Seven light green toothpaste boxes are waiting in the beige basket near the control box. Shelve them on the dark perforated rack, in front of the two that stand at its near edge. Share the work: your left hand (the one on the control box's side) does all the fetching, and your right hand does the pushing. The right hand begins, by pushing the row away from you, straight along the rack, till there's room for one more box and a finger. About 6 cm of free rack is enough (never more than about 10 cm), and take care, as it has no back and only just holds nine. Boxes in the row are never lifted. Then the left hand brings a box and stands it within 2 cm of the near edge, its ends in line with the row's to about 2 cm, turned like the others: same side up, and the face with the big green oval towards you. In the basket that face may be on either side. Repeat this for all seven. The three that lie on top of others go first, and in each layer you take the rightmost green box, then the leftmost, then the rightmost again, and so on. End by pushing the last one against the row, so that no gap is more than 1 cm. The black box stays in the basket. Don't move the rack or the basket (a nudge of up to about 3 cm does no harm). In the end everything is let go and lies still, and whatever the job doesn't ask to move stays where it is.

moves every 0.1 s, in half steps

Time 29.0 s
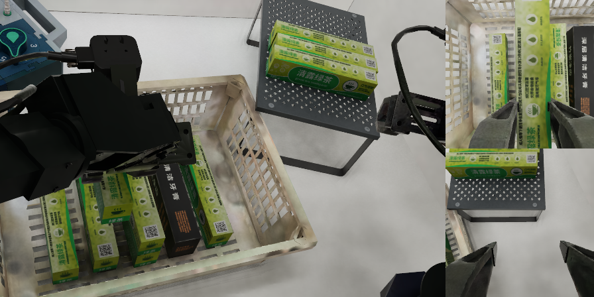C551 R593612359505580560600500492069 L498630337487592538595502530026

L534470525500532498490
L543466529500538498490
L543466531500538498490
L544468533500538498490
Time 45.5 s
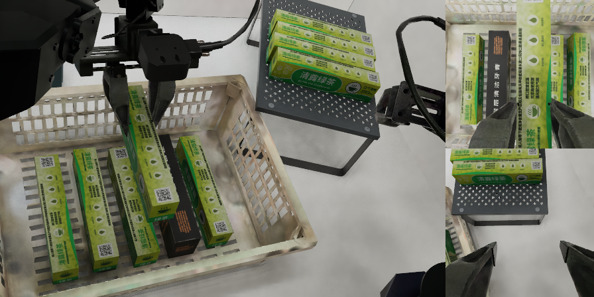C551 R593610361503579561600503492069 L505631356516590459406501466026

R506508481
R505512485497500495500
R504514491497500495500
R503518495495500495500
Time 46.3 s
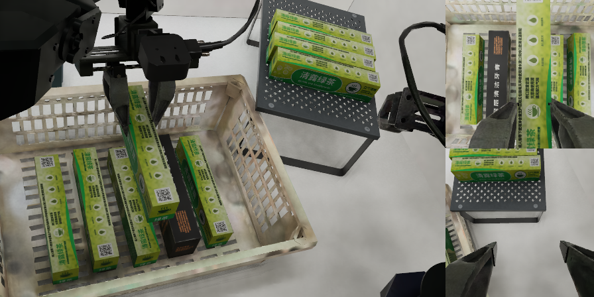C551 R593610359504579561600502492069 L505631356516590459406501466026

R500510498
R500506498
R500504498
hold
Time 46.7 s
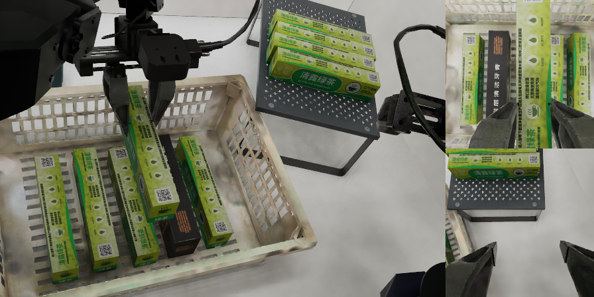C551 R594611359505580560600501491069 L505631356516590459406501466026

hold
L509490504500494500490
L520480510500486500490
L539466520500476500490
L556454526500468498490
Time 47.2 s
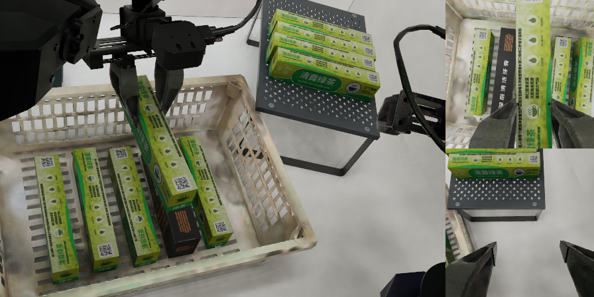C551 R594611359504580560600501491069 L507628358519590460409500458026

L567454530500464498490
L573460531500462498490
L552478523498474500490
L556488524498474500490
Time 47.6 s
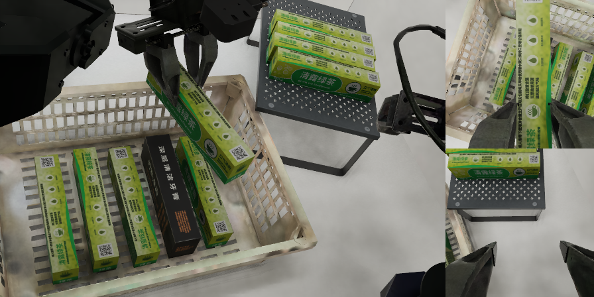C551 R594611359504580560600501492069 L519619364528590467422501437026

L563490531498468500490
L554494525498476498490
L560500528500476498490
L567506534500468498490
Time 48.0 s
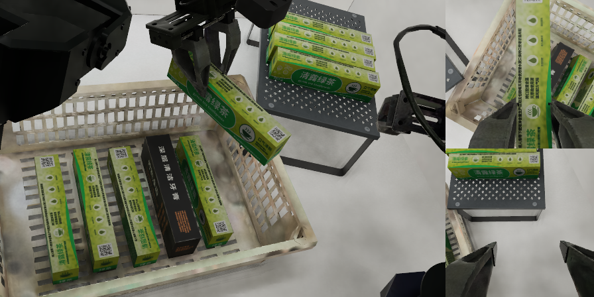C551 R594611359504580560600501492069 L527617369533590472435500424026

L558508528500474498490
L561508529498476498490
L569512534498470498490
L561512529500474498490
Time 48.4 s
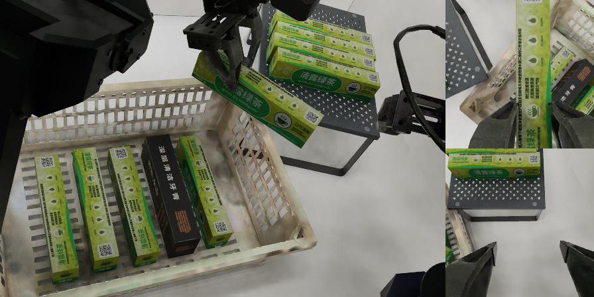C551 R594611359504580560600501492069 L537617374537590478450500413026

L565510530500474498490
L572510537500468498490
L561508531502474498490
L563508529502474498490
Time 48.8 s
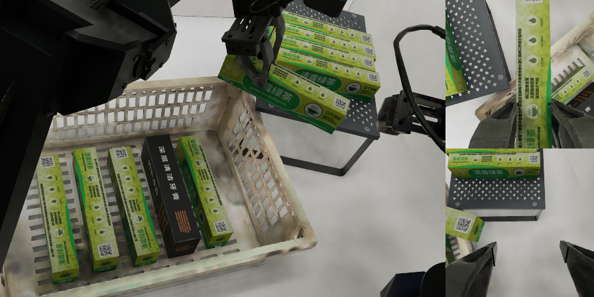C551 R594611359504580560600501492069 L547618379540590485466500406026

L570508537500468498490
L559510530502474498490
L563516529502478498490
L569524532502476498490
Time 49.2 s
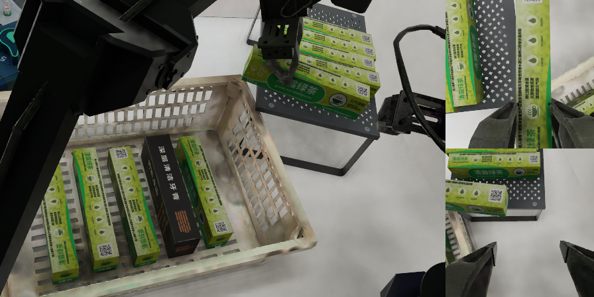C551 R594611359504580560600501492069 L557620384542590492483499402026

L573526533502476498490
L566534526502484498490
L557536520504492499490
L548536516502494498490
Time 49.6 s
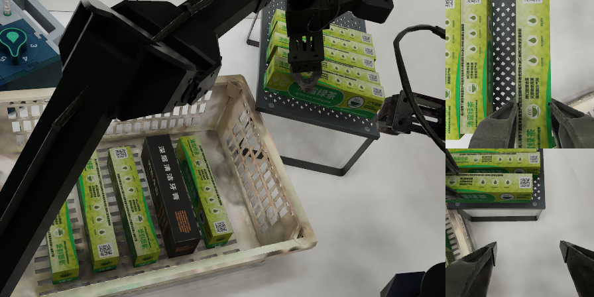C551 R594611359504580560600501491069 L567626388543590496492499400026

L538528514
L527526510
L515524507
L509518506
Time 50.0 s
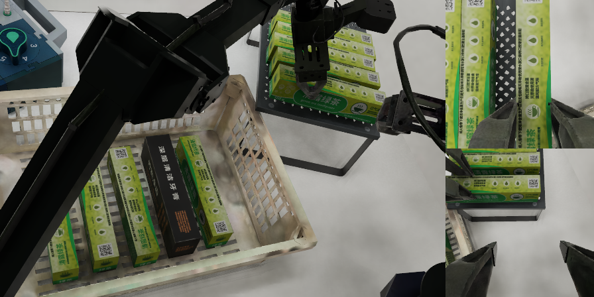C551 R594611359504580560600501491069 L570630389543590497493499400026

L507516504
L506522501
L504524499
L504522499
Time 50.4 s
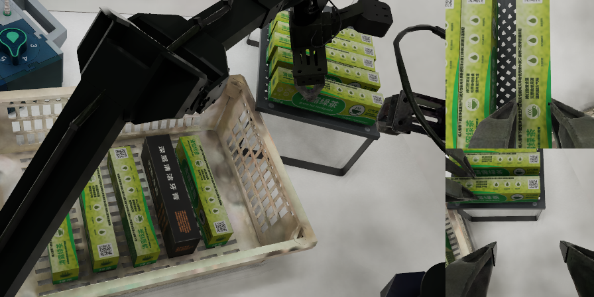C551 R594611359504580560600501491069 L570632390543590497494500400026

L504520499
L504518499
L504518499
L507512497
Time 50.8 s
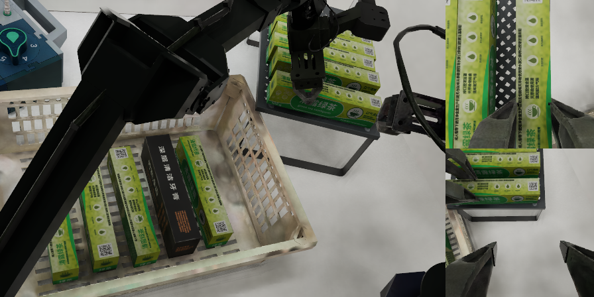C551 R594611359504580560600501491069 L570634390543590497494500400026

L504510499
L504510499
L504510499
L504510499
L502510498
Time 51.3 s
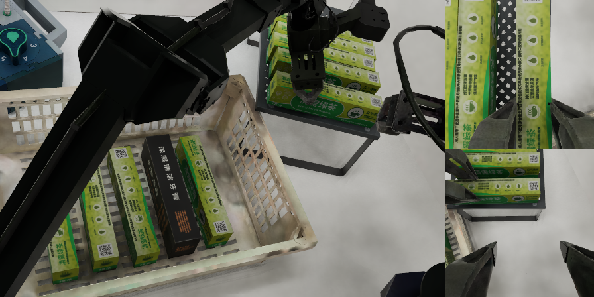C551 R594611359504580560600501491069 L570634390544590498494500400026

L503508496
L503506496
L501504496
L503504496
L501504496
hold
L503502496
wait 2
L500502498500500502524
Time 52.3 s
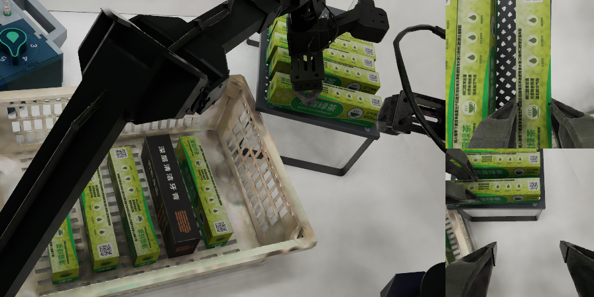C551 R594611359504580560600501491069 L570635390544590498494500400028

L502502498500500500524
L502500498500500500520
L497494505
L492494509
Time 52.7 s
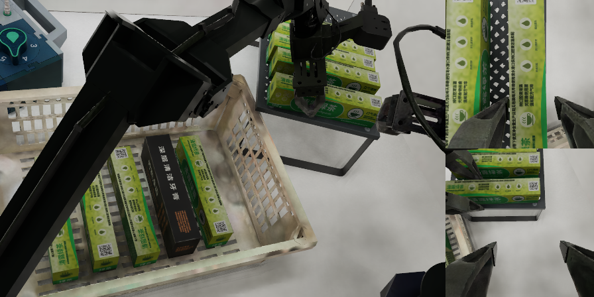C551 R594611359504580560600501491069 L572636388543590497492500400049

L492494509
L494494509
L494466507502498498505
L494438507502498498505
L490414510502498498505
L485396513
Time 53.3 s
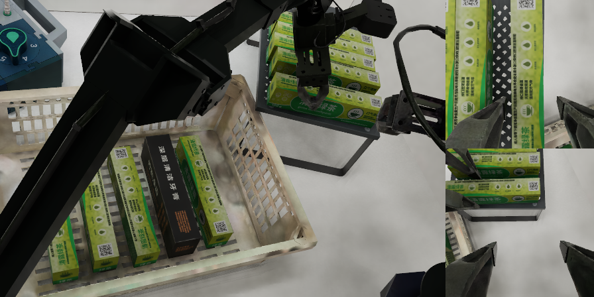C551 R594611359504580560600501491069 L571632388542591495493498400054

L462416498507514497500
L445440481507526497500
L437464467507536497500
L438480463504540499500
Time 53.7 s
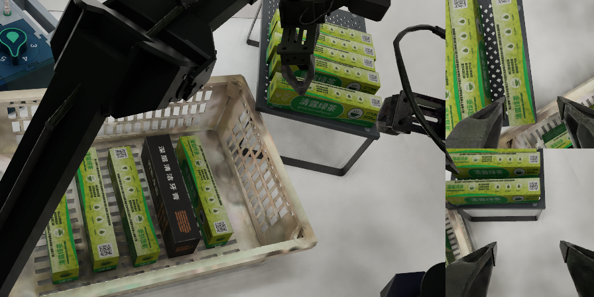C551 R594611359504580560600501491069 L563622386542590492480501402055

L444492464504542499496
L448502465504542499500
R494516509 L451510468504542499500
R486528520496500499500 L457514469502542498500
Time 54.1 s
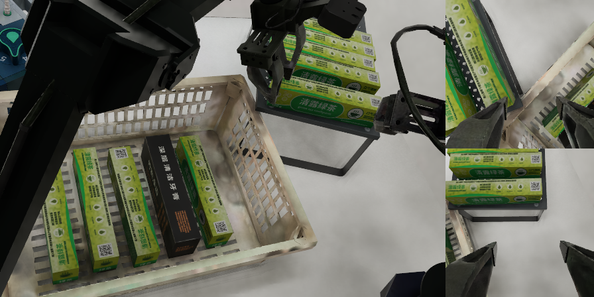C551 R592613360504580560600501492069 L553625380538591482451504413052

R480544529 L461516472502542498500
R479554532492502498500 L460520474502542498500
R476556536492500500500 L460524476502542498500
R478556536492502500500 L458526475504542499500
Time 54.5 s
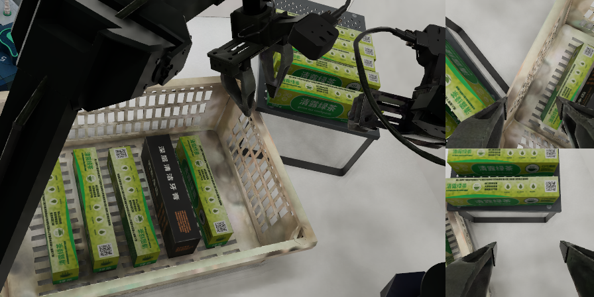C551 R588621366504583556600500492069 L547630376533591474429506430052

R478556536494502501500 L457532473502542498500
R476552536494502501500 L457536473502542498500
R476548536495500503500 L455544472502540498500
R479538534497500504500 L456548475502536498500
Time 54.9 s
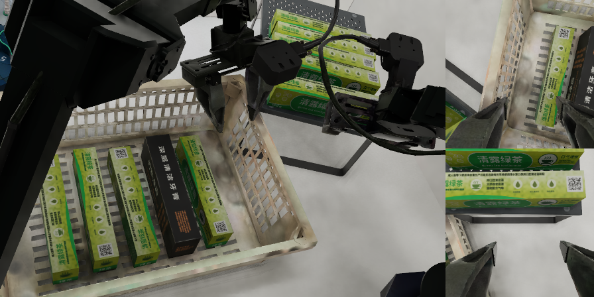C551 R584631370505585552600499492069 L541637372527591468415508448052

R479524531499502504500 L466542479502528498500
R485516525 L473534484502518500500
R485508523499502504500 L478530487500512500500
R490504520 L480526488500510500500
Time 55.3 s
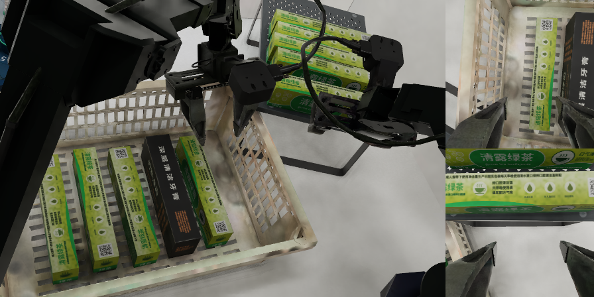C551 R582637374505587550600499492069 L536644369524591466409509461052

R492502517 L484524491500508500500
R493500515 L486522491500506500500
R493498513 L487520491500506500500
R493496513 L487518491498506502500
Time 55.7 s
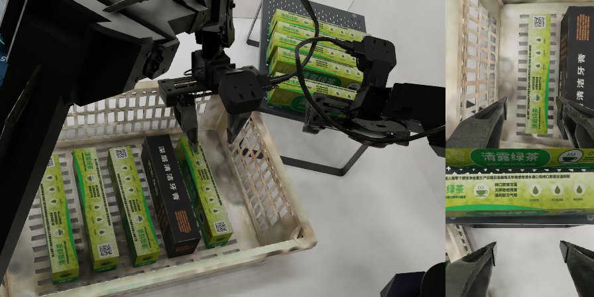C551 R581639375505587549600499492069 L534647368523591466407510465052

R493496513 L487518491498506502500
R493494515502502502500 L487522491498506502500
R496494511 L487520493
R498490510 L491516492
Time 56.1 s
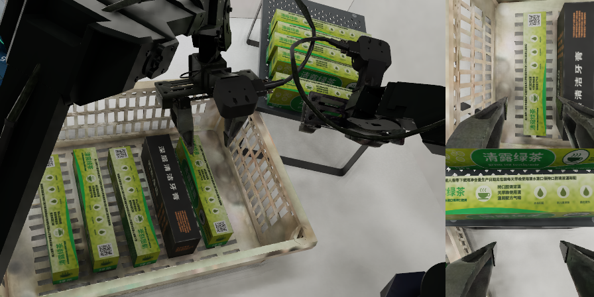C551 R580640376505587549600499492069 L533649368522591466406511468052

R498490508 L493512494
R498488508 L493510493
R498488508 L493510493
R498488508 L493510494
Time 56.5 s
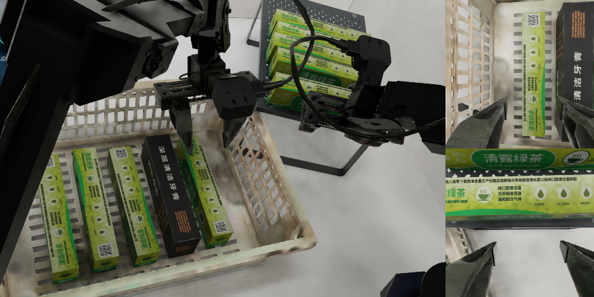C551 R580640376505587549600499492069 L533649367522591466406511468052

R501490506 L495508497
R499492504 L497504495
R500494502 L499502496
hold
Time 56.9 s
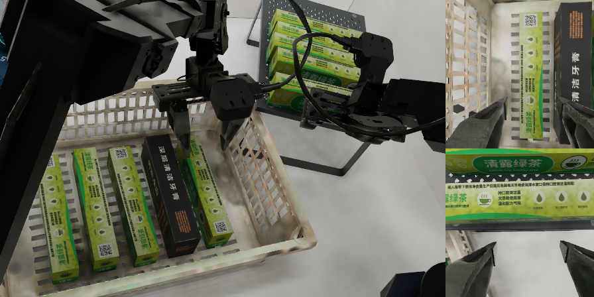C551 R580639377504587549600500491069 L532650367521591465406510468052

hold
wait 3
R501500515 L502530500
R502500529 L502560502
R505502546 L504572503
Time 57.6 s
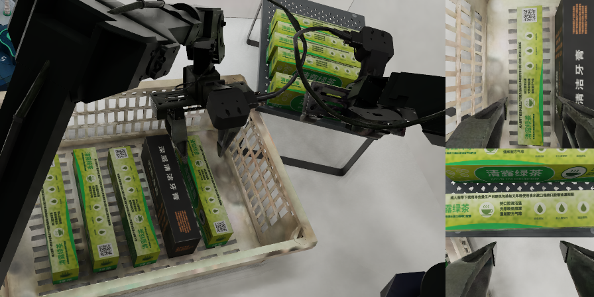C551 R580638380504587550600500492069 L532656367521591464406509468052

R506502552 L506566501
R505502556 L506550501
R503502556 L506538499
R503502558 L504528499500500500494
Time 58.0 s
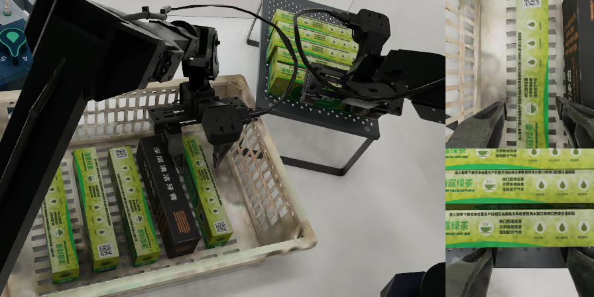C551 R581638390504587550600500492069 L533664367521591465406510467050

R503502558 L504518499500500500494
R503502554 L502510498500500500495
R504500550 L502506498
R503498533 L504504499500502500460
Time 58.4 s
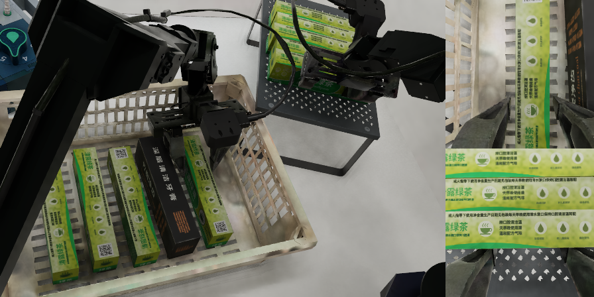C551 R581639398504587549600500492069 L533666367521591465406509467038

R503498517 L504504499500502500460
R500498508 L502502498500500500470
R501498506 L502502498500500500475
R501498506 L502502498500500500475
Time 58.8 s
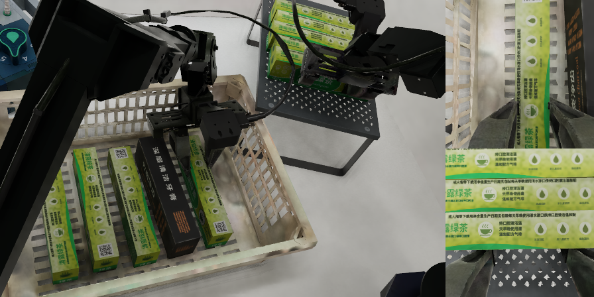C551 R581639399504587549600500491069 L533666367521591465406509467026

R501498504 L502500500500500500475
R505490487 L502488498
R510480471502500500500 L500474498
R518462442506500501500 L498442498
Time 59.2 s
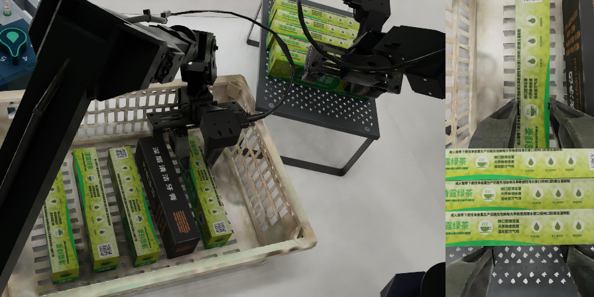C551 R582636398504586551600501491069 L532666367521591463406508468026

R525454415506498499500 L496410499
R527448397507498497500 L499380504
R527446389505498497500 L499366506
R527448385505498497500 L500364508
